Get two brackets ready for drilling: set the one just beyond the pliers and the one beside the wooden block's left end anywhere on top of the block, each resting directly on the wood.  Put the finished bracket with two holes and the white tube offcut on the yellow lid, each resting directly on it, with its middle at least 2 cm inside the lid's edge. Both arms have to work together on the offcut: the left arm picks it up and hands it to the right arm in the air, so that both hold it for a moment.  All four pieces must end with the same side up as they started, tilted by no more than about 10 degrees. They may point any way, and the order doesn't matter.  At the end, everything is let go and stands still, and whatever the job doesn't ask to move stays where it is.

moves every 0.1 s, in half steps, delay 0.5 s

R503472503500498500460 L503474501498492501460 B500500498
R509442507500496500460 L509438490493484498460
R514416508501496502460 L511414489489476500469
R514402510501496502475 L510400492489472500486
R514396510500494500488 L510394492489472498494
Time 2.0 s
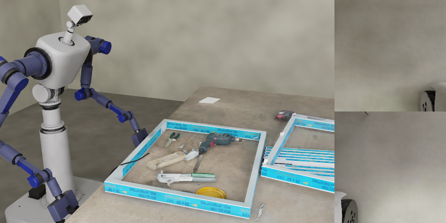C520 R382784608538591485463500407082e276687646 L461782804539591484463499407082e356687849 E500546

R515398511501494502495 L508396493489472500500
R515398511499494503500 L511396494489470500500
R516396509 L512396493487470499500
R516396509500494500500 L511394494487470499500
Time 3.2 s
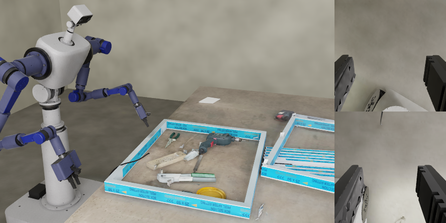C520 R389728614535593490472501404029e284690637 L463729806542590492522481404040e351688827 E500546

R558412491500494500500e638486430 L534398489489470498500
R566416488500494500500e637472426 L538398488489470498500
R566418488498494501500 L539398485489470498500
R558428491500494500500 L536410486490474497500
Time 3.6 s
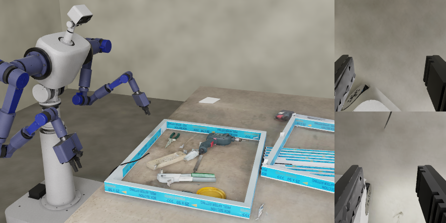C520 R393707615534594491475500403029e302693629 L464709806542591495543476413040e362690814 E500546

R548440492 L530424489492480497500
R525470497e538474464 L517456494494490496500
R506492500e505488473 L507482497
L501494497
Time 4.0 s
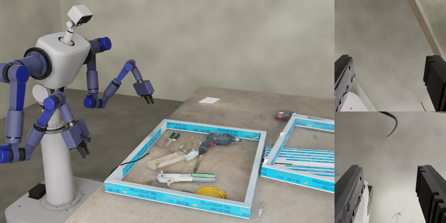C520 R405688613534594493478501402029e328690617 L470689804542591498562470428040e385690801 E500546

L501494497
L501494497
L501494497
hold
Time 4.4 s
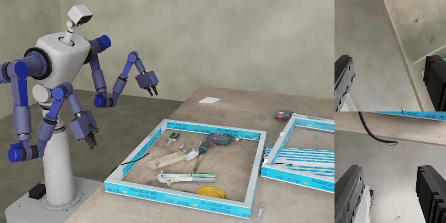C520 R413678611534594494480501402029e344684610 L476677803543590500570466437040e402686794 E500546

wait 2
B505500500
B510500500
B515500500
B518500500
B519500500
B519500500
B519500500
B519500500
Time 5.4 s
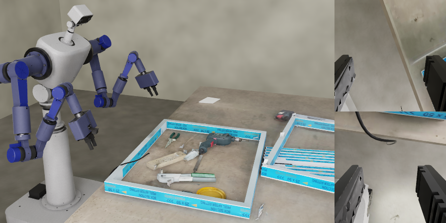C520 R414679611534594493480500402029e344684608 L476677803543590499570466437040e402686793 E500546

B519500500
B519500500
B519500500
B519500500
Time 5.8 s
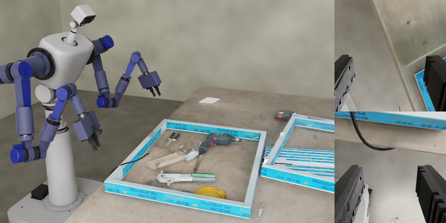C520 R418679609534594493480500402029e348684607 L481677801543590499570466437040e407686791 E500546

B519500500
B520500500
B520500500
B520500500
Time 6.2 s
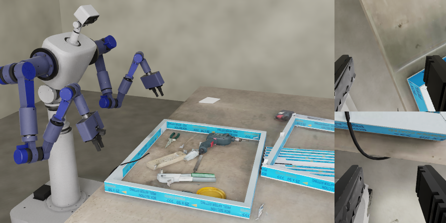C520 R423679607534594493480500402029e353684605 L485677799543590499570466437040e411686790 E500546

B519500500
B519500500
B519500500
B519500500
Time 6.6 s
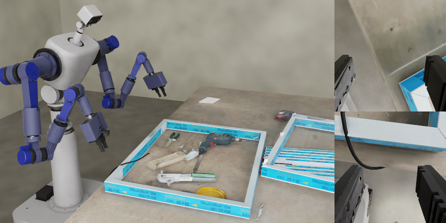C520 R427679606534594493480500402029e357684603 L490677797543590499570466437040e416686788 E500546

B519500500
B519500500
B519500500
B519500500
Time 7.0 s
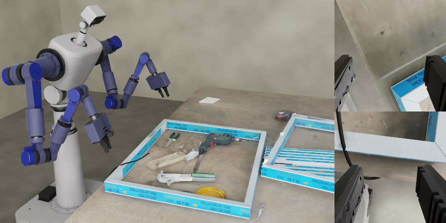C520 R432679604534594493480500402029e362684601 L495677796543590499570466437040e421686786 E500546

B519500500
B519500500
B519500500
B520500500
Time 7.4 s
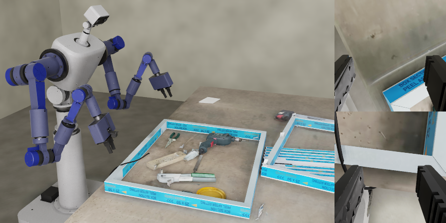C520 R436679602534594493480500402029e367684600 L499677794543590499570466437040e425686784 E500546

B520500500
B520500500
B519500500
B519500500
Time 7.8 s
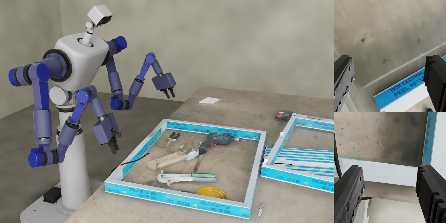C520 R441679600534594493480500402029e371684598 L504677792543590499570466437040e430686783 E500546

B519500500
B519500500
B519500500
B519500500
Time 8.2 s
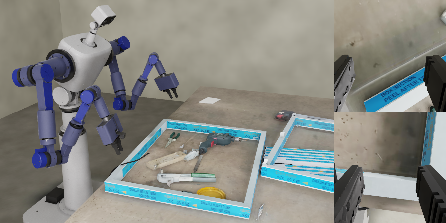C520 R446679599534594493480500402029e376684596 L508677790543590499570466437040e435686781 E500546

B519500500
B519500500
B519500500
B520500500
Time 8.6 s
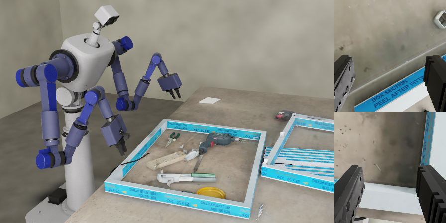C520 R450679597534594493480500402029e381684594 L513677789543590499570466437040e439686779 E500546

B520500500
B520500500
B519500500
B519500500
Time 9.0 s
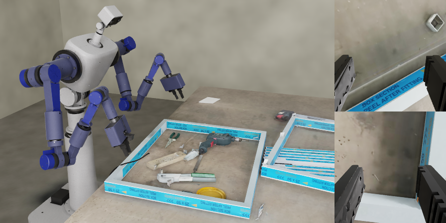C520 R455679595534594493480500402029e385684593 L518677787543590499570466437040e444686777 E500546

B519500500
B519500500
B519500500
B519500500
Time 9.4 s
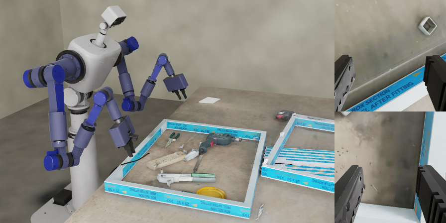C520 R460679593534594493480500402029e390684591 L522677785543590499570466437040e448686775 E500546

B519500500
B519500500
B520500500
B520500500
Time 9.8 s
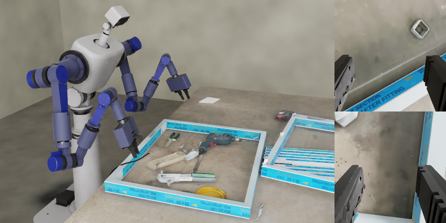C520 R464679592534594493480500402029e394684589 L527677783543590499570466437040e453686774 E500546

B520500500
B519500500
B519500500
B519500500
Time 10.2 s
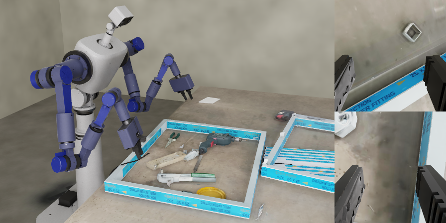C520 R469679590534594493480500402029e399684587 L531677782543590499570466437040e458686772 E500546

B519500500
B519500500
B519500500
B519500500
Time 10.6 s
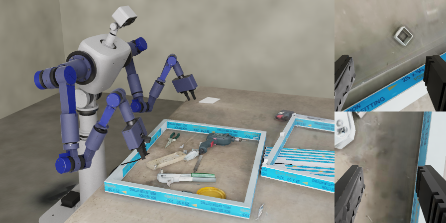C520 R474679588534594493480500402029e404684586 L536677780543590499570466437040e462686770 E500546

B519500500
B520500500
B515500500
B510500500
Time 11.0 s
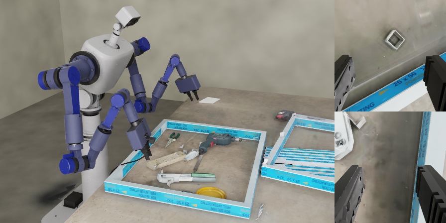C520 R478679586534594493480500402029e408684584 L541677778543590499570466437040e467686768 E500546

hold
hold
hold
hold
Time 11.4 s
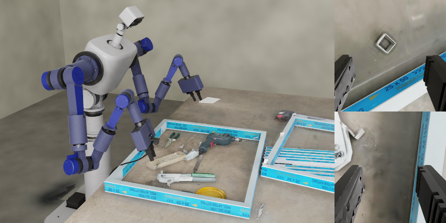C520 R483679585534594493480500402029e413684582 L545677776543590499570466437040e471686767 E500546

R507500506503500501500e509498501
R524498525507500502500e522494507
R547492551515498499500e540490515
R568488577523498498500e554484524
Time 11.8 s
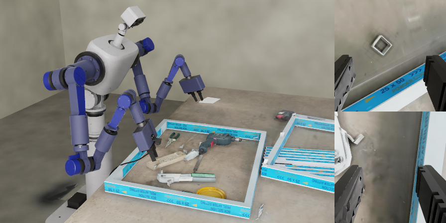C520 R484679584534594493480500402029e415684582 L547677776543590499570466437040e473686766 E500546

R585482605525498499500e570476531
R592474629527496503500e583466537
R593468653527494504500e591456542
R586462673524492508500e595446547
R574460688520492512500e599434550
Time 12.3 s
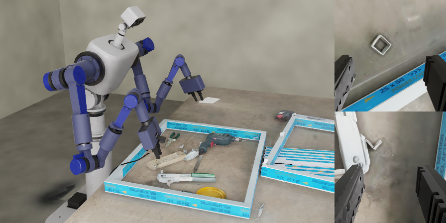C520 R491678592533594501480508402029e420682584 L547677775543590499570466437040e473686766 E500546

R559462692509494513500e597424553
R538468689501496515500e592416555
R521478678494500513500e584410556
R510492659485504512500e575406555
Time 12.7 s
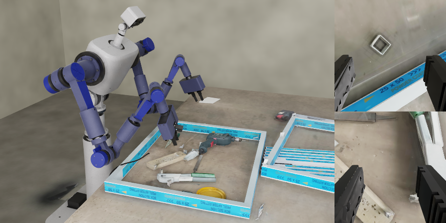C520 R509673620530593520481527406029e437674592 L547677775543590499570466437040e473686766 E500546

R502504634478506509500e564404555
R502514606475510503500e552406553
R504520578473514497500e542412548
R507522551473516496500e532420545
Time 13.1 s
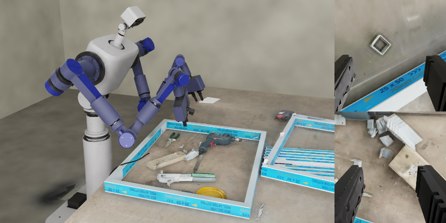C520 R520667660520594526479531407029e456659603 L547677775543590499570466437040e473686766 E500546

R511520530476518492500e524430540
R515516516479516491500e516444530
R514510508484510493500e511458524
R510506503492506495500e505476513
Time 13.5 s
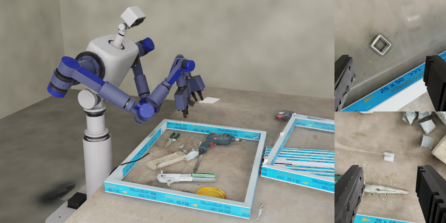C520 R522668686517598510470515406029e469639614 L547677775543590499570466437040e473686766 E500546

Re501492504
hold
hold
hold
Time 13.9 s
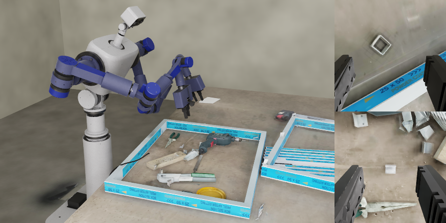C520 R524672692522597492459501409029e474626621 L547677775543590499570466437040e473686766 E500546

hold
R498502501500498500500e500500500
R498506501499492503500e501502497
R501512502499484503500e500502496
